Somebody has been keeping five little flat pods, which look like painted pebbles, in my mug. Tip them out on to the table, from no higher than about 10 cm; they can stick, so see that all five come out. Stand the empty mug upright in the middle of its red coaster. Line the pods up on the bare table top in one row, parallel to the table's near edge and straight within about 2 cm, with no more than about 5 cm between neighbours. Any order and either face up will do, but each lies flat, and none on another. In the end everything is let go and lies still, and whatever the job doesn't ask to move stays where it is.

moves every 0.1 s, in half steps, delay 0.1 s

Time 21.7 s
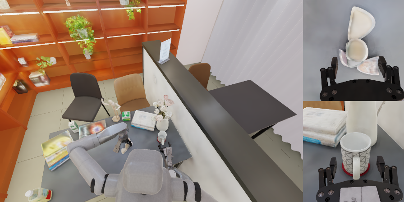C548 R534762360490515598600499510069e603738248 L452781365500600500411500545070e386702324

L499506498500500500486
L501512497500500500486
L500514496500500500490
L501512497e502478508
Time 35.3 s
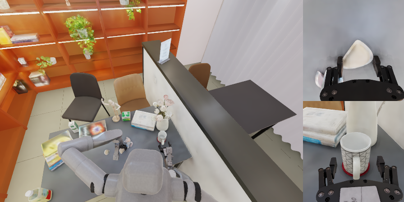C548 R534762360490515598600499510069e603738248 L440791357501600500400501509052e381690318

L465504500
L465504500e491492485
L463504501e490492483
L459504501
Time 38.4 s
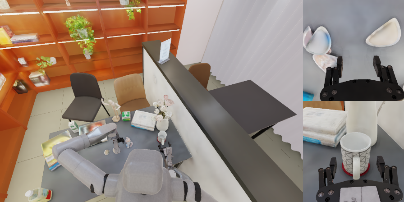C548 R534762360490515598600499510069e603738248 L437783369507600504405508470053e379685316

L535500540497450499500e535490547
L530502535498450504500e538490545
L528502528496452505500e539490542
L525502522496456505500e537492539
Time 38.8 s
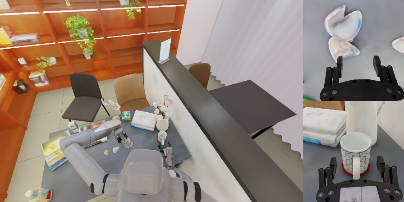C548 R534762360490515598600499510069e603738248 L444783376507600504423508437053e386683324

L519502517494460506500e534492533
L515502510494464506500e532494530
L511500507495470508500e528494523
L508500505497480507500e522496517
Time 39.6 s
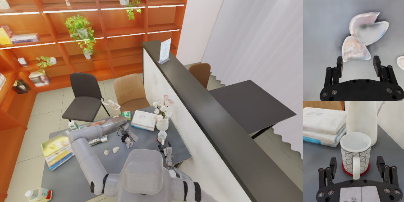C548 R534762360490515598600499510069e603738248 L449783378500600499451500413053e395681332

hold
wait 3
L499506503502500499514
L498512504502500499514
L494516501500500500509
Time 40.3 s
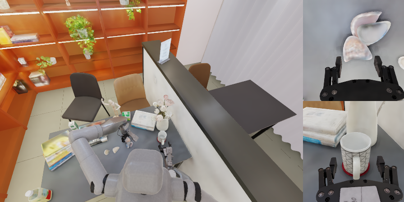C548 R534762360490515598600499510069e603738248 L449784379500600500451500413061e395682332

L494516501
L496514500
L497508499e508494505
L499508498e508492505
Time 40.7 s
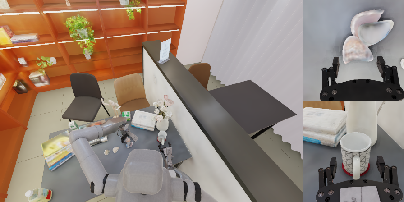C548 R534762360490515598600499510069e603738248 L448786379500600500451500413066e395683333

L499506503
L500510500
L502510499
L501512497
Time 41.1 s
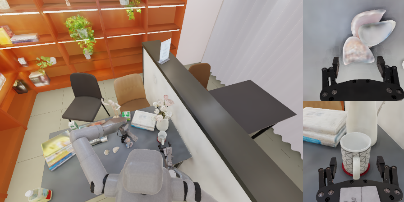C548 R534762360490515598600499510069e603738248 L448788379500600500451500413066e396682333

L501512497
L501512497
L499508498
L500508500
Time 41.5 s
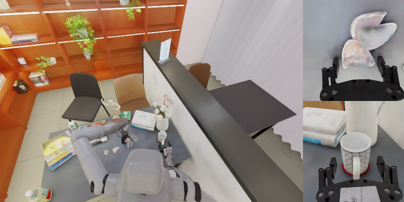C548 R534762360490515598600499510069e603738248 L448789379500600500451500413066e396683334

L500510500
L501512497
L501508497
L499504498
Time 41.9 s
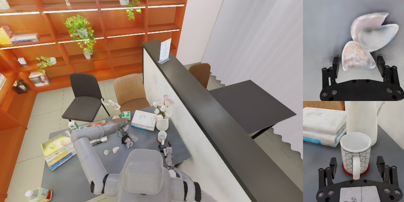C548 R534762360490515598600499510069e603738248 L448791379500600500451500413066e397683334

hold
hold
hold
L500502500500502500460
L500502500500502500460
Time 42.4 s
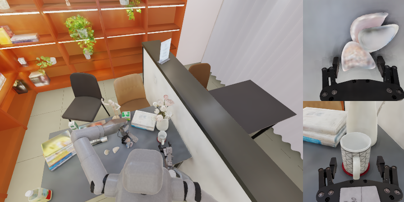C548 R534762360490515598600499510069e603738248 L448791379500600500451500413061e397683334

L500500500500500500460
L500500500500500500460
L502500499500500500460
L499500505
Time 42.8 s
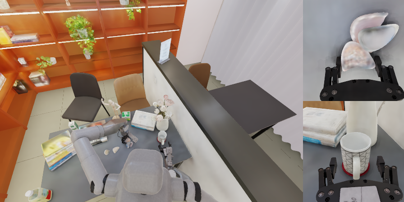C548 R534762360490515598600499510069e603738248 L448791379500600500451500413056e397683334

L496498512
L494496513
L498486508
L500474504
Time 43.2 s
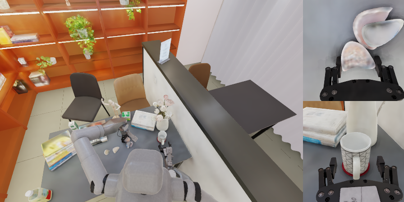C548 R534762360490515598600499510069e603738248 L447791381500600500451500413056e397683334

L501466506
L502466503
L501472502
L501484502
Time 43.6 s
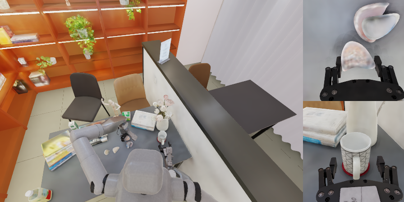C548 R534762360490515598600499510069e603738248 L446786382500600500451500413056e397681334

L501492502
L502496499
L502496499
L502496499
L502496499
hold
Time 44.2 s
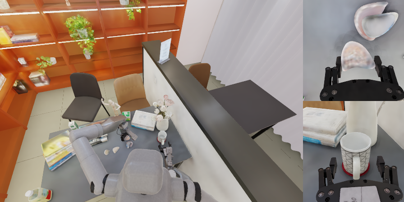C548 R534762360490515598600499510069e603738248 L447784382500600500451500413056e396680333

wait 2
L510498501499496498490e505500504
L536498502501486495490e515496510
L566496505504474491490e527494519
L584494501503468489490e538492524
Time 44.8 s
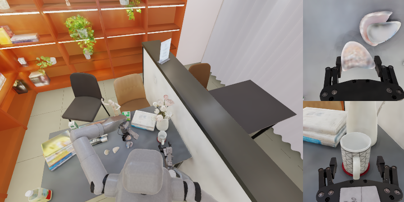C548 R534762360490515598600499510069e603738248 L452784382503600501458502409056e398680334

L586494495500462493490e547490528
L576494487500460500490e551490528
L559496479497464507490e550490526
L544498472496470509490e546492522
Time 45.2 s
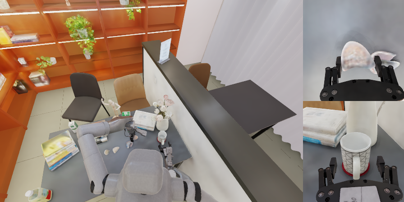C548 R534762360490515598600499510069e603738248 L466783381507600502484503401056e405678339

L527500475497478511490e538494517
L513500483498488508490e525496511
L506500494e512498504
hold
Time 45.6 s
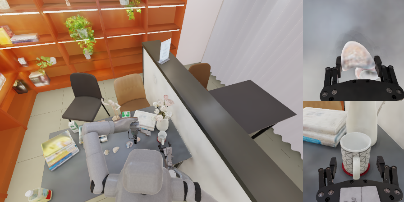C548 R534762360490515598600499510069e603738248 L472783375501600500501500400056e412677342

hold
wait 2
L501518502e505510504
L500552500e511532510
L498564497e512540512
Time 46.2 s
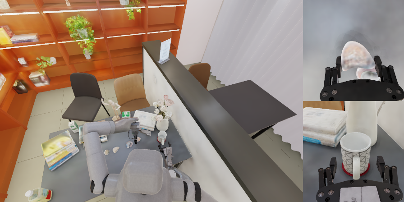C548 R534762360490515598600499510069e603738248 L472783376500600501501501400056e413677342

L498540492e507526508
L499512498
hold
hold
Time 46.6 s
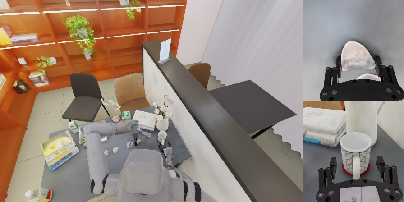C548 R534762360490515598600499510069e603738248 L472791375500600500501500400056e414682344

hold
L501500502500500500514
L501500502500500500510
L500488500500500500508
L500476500
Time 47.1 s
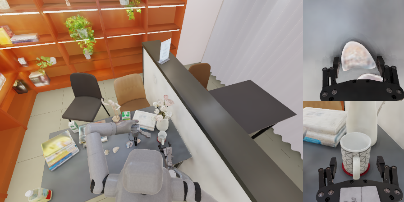C548 R534762360490515598600499510069e603738248 L472791375500600500501500400065e414682343

L500466500
L500466500
L500470500e502470496
L498482501e505478497
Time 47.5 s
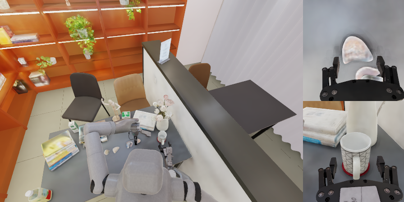C548 R534762360490515598600499510069e603738248 L472785375500600500501500400065e414678343

L497494502
hold
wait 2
L478500490500490500500e482496492
L438502474500472500500e444496473
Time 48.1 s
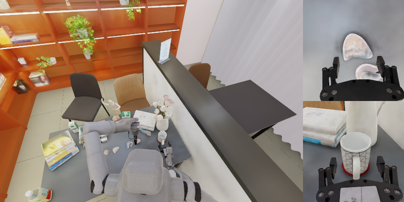C548 R534762360490515598600499510069e603738248 L472784375501600500502500400065e413676342

L422502470498466501500e433498465
L454500481498482501500e462498479
L487498494
hold
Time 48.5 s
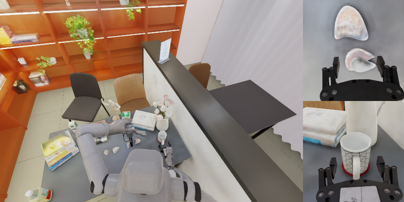C548 R534762360490515598600499510069e603738248 L462784371500600499518499402065e405676338

hold
hold
hold
L500502500505498492460
L503506501510500485460
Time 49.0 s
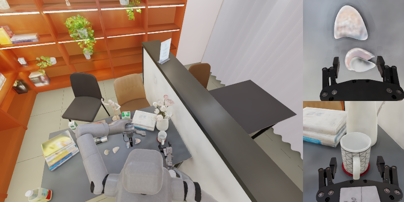C548 R534762360490515598600499510069e603738248 L462784371501600501518501402059e404676337

L504508495508500482472
L503508493508500482491
L501512497504500488500
L500516496
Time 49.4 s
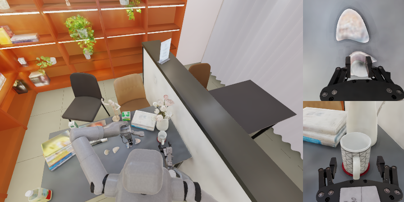C548 R534762360490515598600499510069e603738248 L462785371512599507518505402026e397678333

L501518497
L500518500
L489514497
L476510495
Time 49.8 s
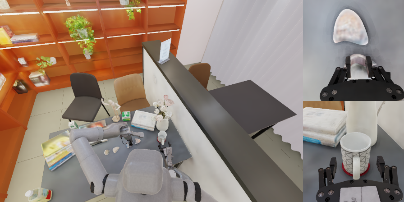C548 R534762360490515598600499510069e603738248 L462788371514599507518505402026e396680333

L470506492
L473504493e474512480
L474504492e473516479
L475506489
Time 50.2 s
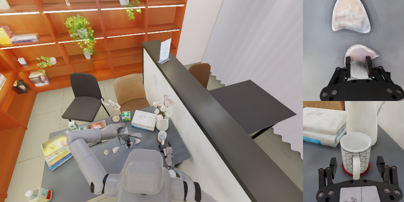C548 R534762360490515598600499510069e603738248 L456789370513599507518505402026e392681330

L480504491
L478504490
L476502491
L479502492
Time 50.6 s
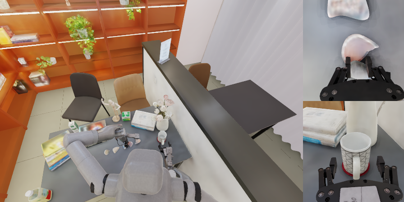C548 R534762360490515598600499510069e603738248 L452790368513599507518505402026e388682326

L480500493e478516478
L474500492e475518473
L480504491
L494490494
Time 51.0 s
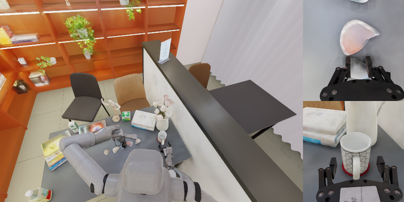C548 R534762360490515598600499510069e603738248 L447790367513599507518505402026e385683322

L502478496
L505470501
L507472503
L496476500
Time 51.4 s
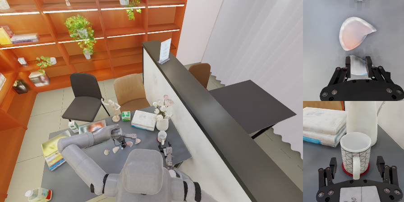C548 R534762360490515598600499510069e603738248 L447787367513599507518504402026e383682321

L484480496
L476480495e479504473
L478480494e479504473
L483482494
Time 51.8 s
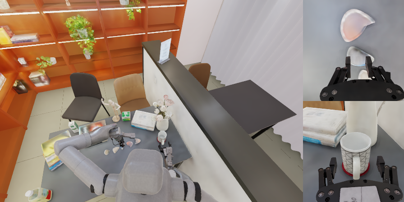C548 R534762360490515598600499510069e603738248 L443782366513599507518504402026e381681317

L491490496
L497496499
hold
hold
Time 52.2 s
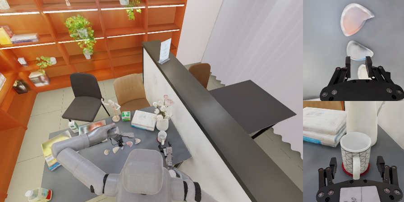C548 R534762360490515598600499510069e603738248 L442781366513599507518505402026e379681314

L496488498500500500540
L493478497500500500540
L493472500500500500533
L492470498500500500513
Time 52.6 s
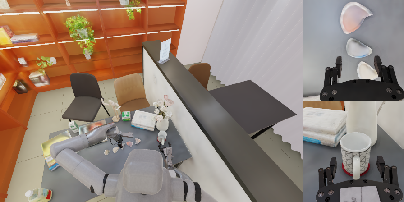C548 R534762360490515598600499510069e603738248 L441778365514599507518504402056e379680313

L492470498
L492470498
L496482500
L496482500
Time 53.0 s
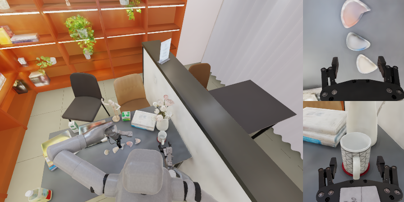C548 R534762360490515598600499510069e603738248 L440772365514599507518504402068e377679310

L493476497e491506485
L492470498e490504483
L495470499
L493470500
